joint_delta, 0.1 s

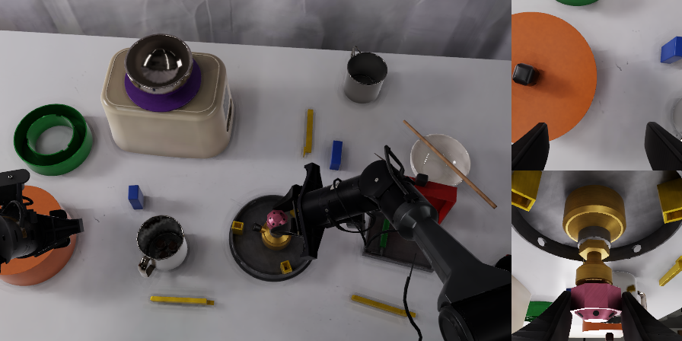R joints 14 112 -74 53 53 80, 336 -16 105, 1 67 -75, -100 1 0, 35. L joints 14 68 -50 -4 53 4, 261 362 187, 39 9 -92, 24 -97 0, 67. Camera 5 6 981, 43 3 -90, 7 -100 0

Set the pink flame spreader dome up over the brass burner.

R497503499499498498466 L500500500500500500501
